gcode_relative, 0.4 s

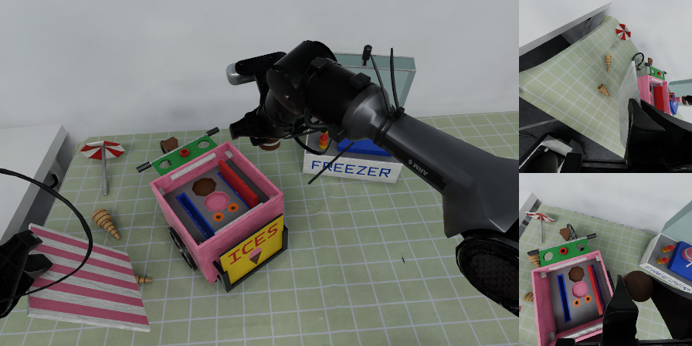R 455 9 210, 51 20 -84, 34 -94 -2, 40. L 206 304 226, 69 -4 -72, 51 -68 53, 5. Camera 17 9 606, 66 3 -75, 0 -100 -5

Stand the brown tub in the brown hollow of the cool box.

T1 G91 G1 X-17.2 Y41.7 Z-2.2 A0.0 B-0.6 C2.3 S35.5
T2 G91 G1 X0.0 Y0.0 Z0.0 A0.0 B0.0 C0.0 S0.0
